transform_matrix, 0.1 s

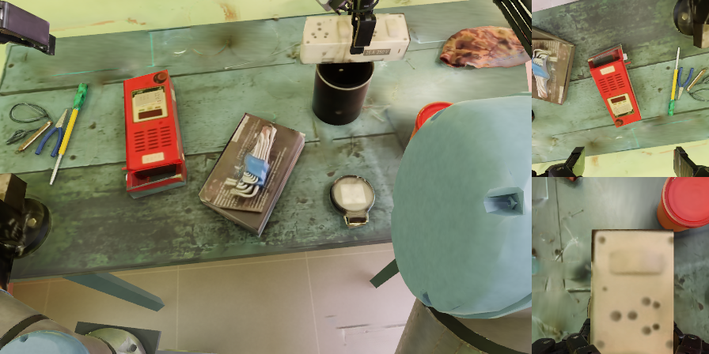R 636 -94 217, 0 0 -100, -99 -12 0, 73. L 380 356 419, 46 -1 -89, 2 100 0, 88. Camera 62 -8 760, 43 8 -90, 11 -99 -4
right matrix: 0.118 -0.993 -0.001 0.636 -0.993 -0.118 -0.003 -0.094 0.003 0.002 -1.000 0.217; gripper: 0.073
left matrix: -0.886 0.023 0.464 0.380 0.022 1.000 -0.007 0.356 -0.464 0.004 -0.886 0.419; gripper: 0.088

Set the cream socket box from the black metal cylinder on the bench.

right matrix: 0.118 -0.993 0.001 0.635 -0.993 -0.118 -0.002 -0.094 0.002 -0.001 -1.000 0.266; gripper: 0.032
